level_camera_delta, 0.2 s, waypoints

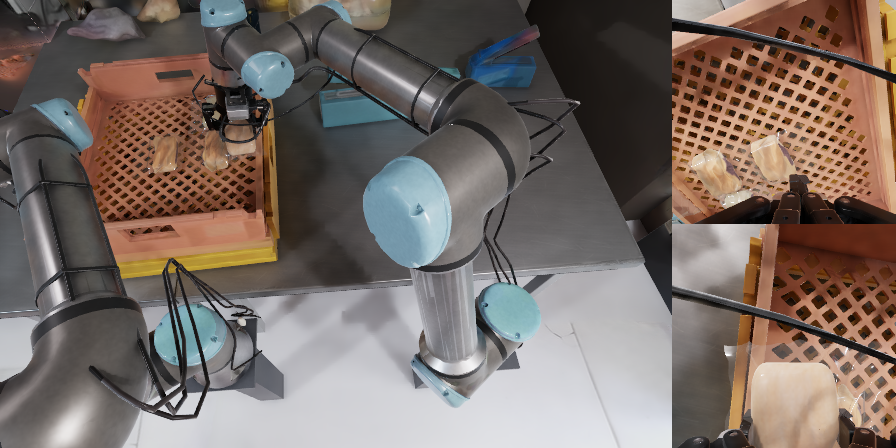R -246 693 623, -15 99 -2, -96 -15 -23, 66. L -545 597 508, 13 87 48, -97 1 24, 0. Camera 942, -2 88 48, 100 2 0

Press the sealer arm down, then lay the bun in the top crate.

R431524415498515502500 L499497499500500500501
